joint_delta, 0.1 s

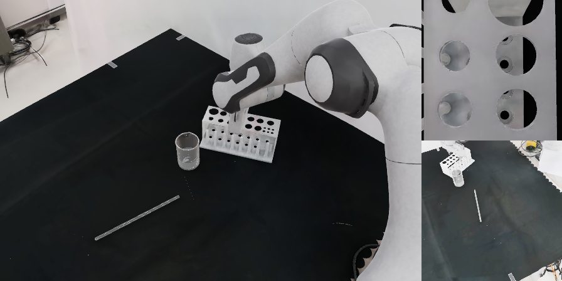R joints -31 41 6 -101 -6 142 -4, 592 -284 91, 0 0 -100, 46 -89 0, 78. Camera 97 376 907, 46 -49 -74, -73 -69 0

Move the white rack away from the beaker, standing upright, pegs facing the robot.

R502507498502498506501499
